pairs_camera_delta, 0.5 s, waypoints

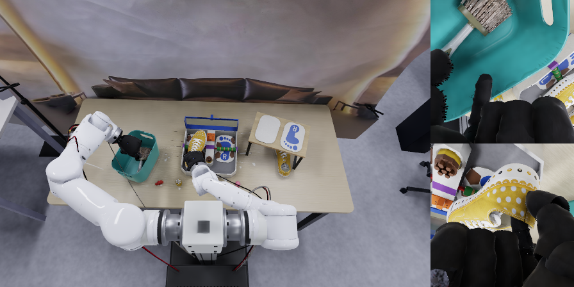R -132 108 1244, -42 41 81, -13 85 -51, 4, tips -33 -142 189, -15 -146 186, -42 -128 96, -29 -131 86, -8 -124 83. L -412 44 1245, -27 46 84, 96 19 20, 38, tips -22 128 202, -14 171 188, -28 134 93, -16 135 89, 2 128 78. Camera 1279, 1 -49 -87

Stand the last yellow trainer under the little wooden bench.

R: position x=+0 y=-6 z=-3 rotation rx=+0.9 ry=-0.3 rz=+0.2 grip=-4 thumb thumb_x=+0 thumb_y=+0 thumb_z=+0 index index_x=+0 index_y=+0 index_z=+0 | L: position x=+0 y=+0 z=+0 grip=+2 thumb thumb_x=+1 thumb_y=+0 thumb_z=+0 index index_x=+0 index_y=-1 index_z=+0
